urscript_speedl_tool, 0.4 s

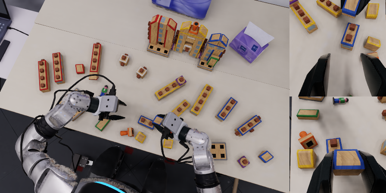R 45 780 145, -73 50 46, 54 1 84, 31. L -76 748 173, 78 62 -5, -9 4 -99, 40. Camera 857, 0 96 29, 100 0 0

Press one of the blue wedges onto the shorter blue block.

speedl(in_tool([0.047, -0.022, 0.052, 0.15, 0.01, -0.09]), a=5) # right
rq_move(255) # right
speedl(in_tool([0.000, 0.000, 0.000, 0.00, 0.00, 0.00]), a=5) # left
rq_move(133) # left
